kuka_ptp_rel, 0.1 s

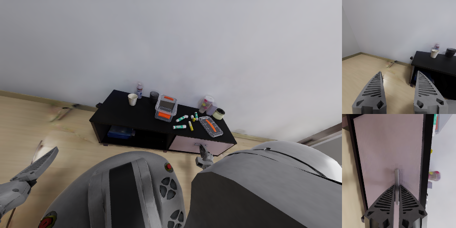R joints -105 -15 23 -86 -50 3 -30, 204 -629 189, 81 -50 -30, 26 -16 95, 13. L joints 128 -3 -7 -163 -4 17 -5, 327 259 433, 92 1 -39, 1 -100 0, 119. Base. Head -31 47. Camera 45 -6 873, 56 -50 -66, -43 -86 28

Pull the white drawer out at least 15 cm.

R: PTP_REL {A1 -0.57, A2 0.32, A3 -0.14, A4 -0.05, A5 -0.07, A6 0.12, A7 -0.69}
R: GRIP(0.0)
SET_base({forward 0.1, left 0.0, turn_left 0.09})
